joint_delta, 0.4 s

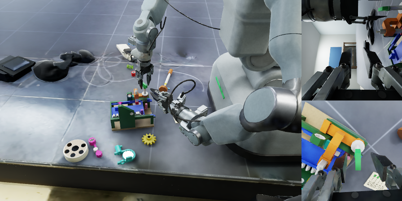R joints 0 56 -72 93 165 23 61, 382 -103 139, 0 1 -100, -75 -67 -1, 44. L joints 43 -38 59 -85 49 7 -52, 349 58 227, 62 -79 -1, 0 0 -100, 20. Camera 368 863 873, -1 -76 -65, -100 2 0

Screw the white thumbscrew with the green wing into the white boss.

R517503477499468411501502 L500500500500500500500499
